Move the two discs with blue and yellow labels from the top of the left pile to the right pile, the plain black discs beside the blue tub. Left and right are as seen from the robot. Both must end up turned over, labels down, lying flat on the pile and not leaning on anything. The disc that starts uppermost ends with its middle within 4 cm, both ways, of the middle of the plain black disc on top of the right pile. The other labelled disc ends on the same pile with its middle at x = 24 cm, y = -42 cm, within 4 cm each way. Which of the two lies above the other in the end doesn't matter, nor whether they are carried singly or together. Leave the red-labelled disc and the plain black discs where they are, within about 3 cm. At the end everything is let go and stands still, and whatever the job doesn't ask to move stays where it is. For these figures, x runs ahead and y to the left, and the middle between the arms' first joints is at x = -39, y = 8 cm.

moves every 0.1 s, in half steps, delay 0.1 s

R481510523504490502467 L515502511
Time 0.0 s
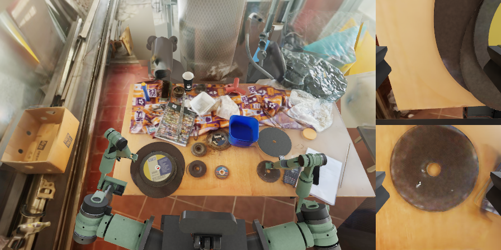C558 R621818370499596527600503494077e638801308 L399815382500600501600500492077e381791340

R468516546510480504467 L529508519498498500500
R448516553517472511475 L546510532500496500500
R436512553521466515495 L554512539500496500500e513484523
R432502535521468521507 L558514541500496500500e511482525
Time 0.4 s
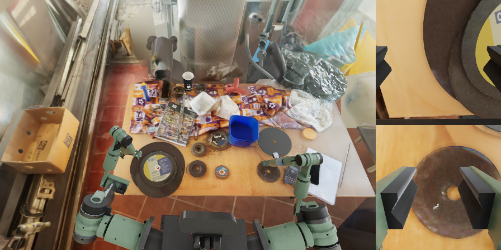C558 R610821381485592536598510516040e635803304 L408816389500600502600500495077e385789343

R429494517521472527500 L554514541500496500500
R428488495518478533500e493518440 L556514541500494500500
R427482479514480537500e491516438 L558516541500494500500
R426478463508482540500 L558518541500494500500
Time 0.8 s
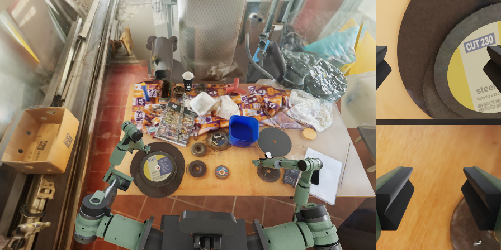C558 R593818381456579542588530537042e631807293 L419819399500600503600500500077e390786348

R422476454504486542500 L558518541500494500500
R415478444498490544500 L558522541500492500500
R413480436494492544500 L556524539500492500500
R409484430492494542500 L554530537502490500500
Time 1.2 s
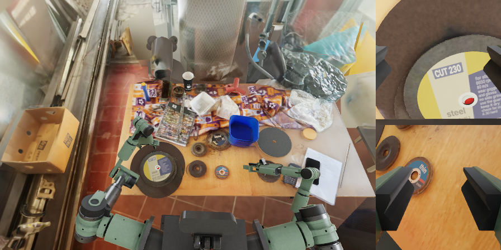C558 R574813369429560536570556545042e621810279 L431823408500600504600500507077e398784352

R406488428488496543500 L552536536502486500500
R404494428484498539500 L535538522500488500500
R406498428484500537500 L521536511502490500500
R405504430484502533500e441486403 L508530500500494500500
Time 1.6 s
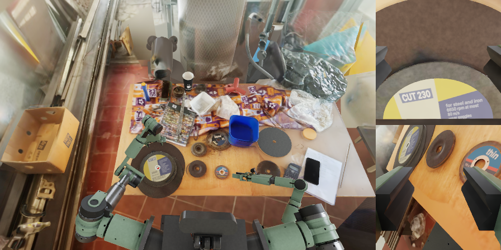C558 R554811354413539530548579539042e606811263 L439829415499600507599499517077e404783353

R401508431481502531500e453480400 L502526494
R401516433481502529500 L500520494
R401520437481504527500 L500518494
R397524443481504525500e450462416 L500514496
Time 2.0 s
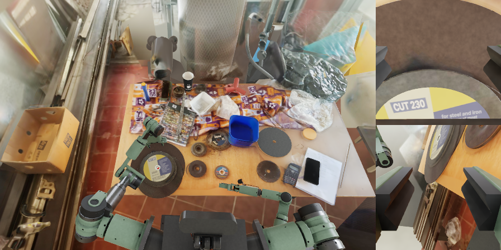C558 R532813340406522528529592527042e592805244 L439832415499600507598499518077e404784351

R395526445481506523500e466462422 L502512494
R399534449483506519500 L502508494
R396536451483506519500 L500506494
R394538459485508517500 L500506494
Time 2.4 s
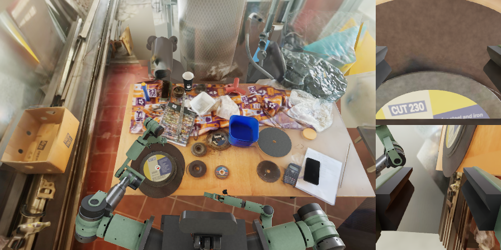C558 R509819330405509530514598514042e583798230 L439833415499600507598499518077e404785351

R394544463485508515500e514488465 L500506494
R394546469487508515500e515500485 L500506494
R397550475489506513500 L500502496
R393550485488506509500
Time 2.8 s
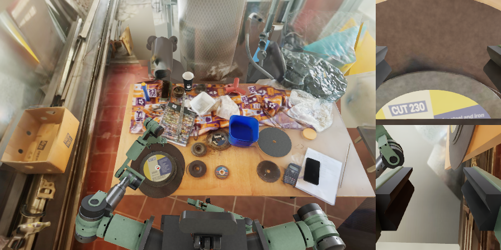C558 R486829323406502535503600504042e582796226 L439834415499600507598500517077e404785351

R392548497490508506500e506526538
R416536504496504504500e510530546
R440528511498502502500
R475514511
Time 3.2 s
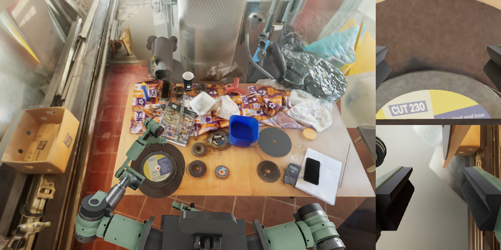C558 R467837324408500539500600500042e582799232 L439834415499600506598500517077e404785351

R494504504e508508510
R504502502
R504502502
R504502502
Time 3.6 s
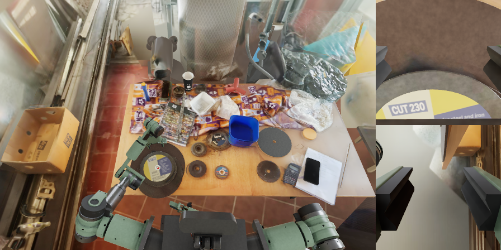C558 R465836323408499539499600499042e581800234 L439834415499600506598500517077e404785351

R504502500
hold
hold
hold
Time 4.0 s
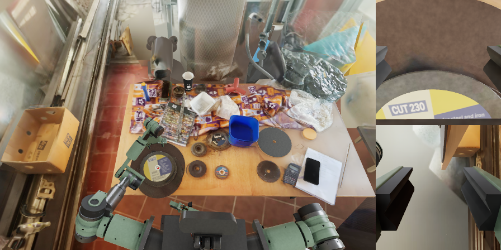C558 R466836324408500539499600499042e582801234 L439834415499600506598500517077e404785351

hold
L498506498500498500460
L498510496500496500460
L498512494500498500460
L496514494500500500460
L498512498500500500471
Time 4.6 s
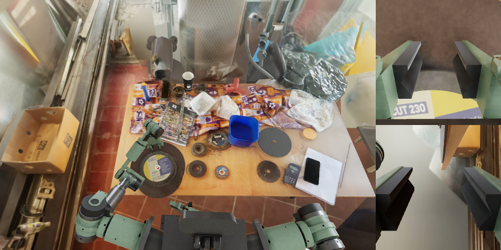C558 R466836324408500539499600499042e582801234 L438836413499600506598500519016e404786350

L500510500500500500484
L500506500
L500504500
hold
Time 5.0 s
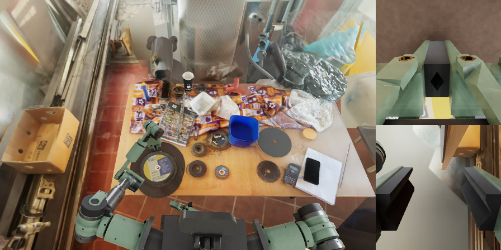C558 R466836324408500539499600499042e582801234 L438838413499600506598499519000e403787349

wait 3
L500502498
L500504494
L501502488
L503500484
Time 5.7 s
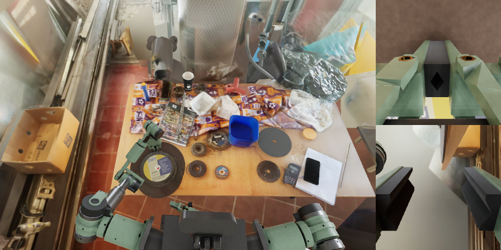C558 R466836324408500539499600499042e582801234 L438838412499600506598500518000e403788348

L503500484
L503500484
L503502482
L503502482
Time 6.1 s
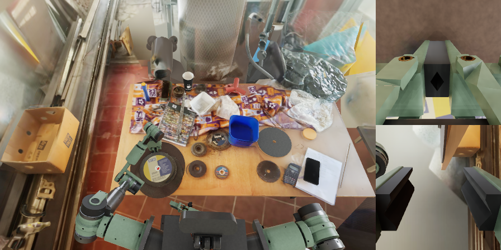C558 R466836324408500539499600499042e582801234 L439838409499600506598500519000e403789346

L503500484
L503500482
L501502488
L500502496
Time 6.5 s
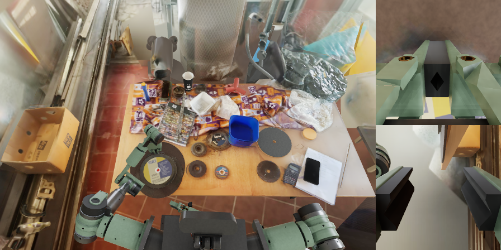C558 R466836324408500539499600499042e582801234 L439838406499600507598499518000e403791344

hold
hold
R492500504 L504500490
R484502507 L505500482
R482502507e509514522 L507502470
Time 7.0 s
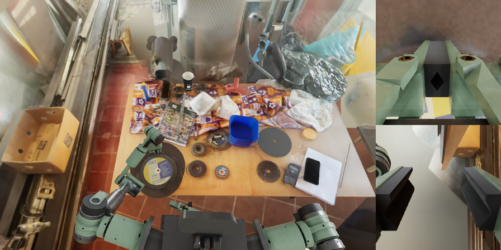C558 R465837324408500539500600499042e582801235 L440838405499600507598500519000e404792343

R480502507e515516523 L506502462
R480502507 L506502460
R482502507 L506502462
R482500505 L508502462
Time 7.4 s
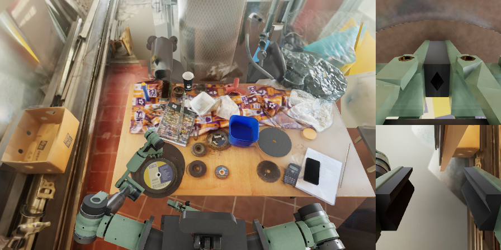C558 R461838326408500539500600499042e583803239 L441838397499600507598500519000e404795339

R480500507e507512524 L508502460
R488500505e519516523 L506502460
R496498502 L506502460e491510482
L508502460e489510484
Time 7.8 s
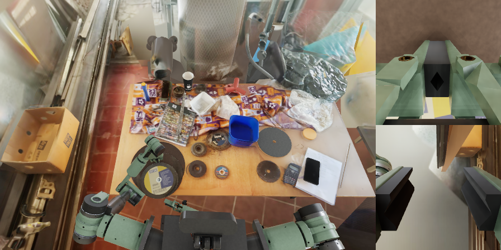C558 R458838327408500539500600499042e583805242 L443838389499600507598499519000e404798334

L506502460
Re519510513 L506502460
Re523512515 L508502460
L506500466
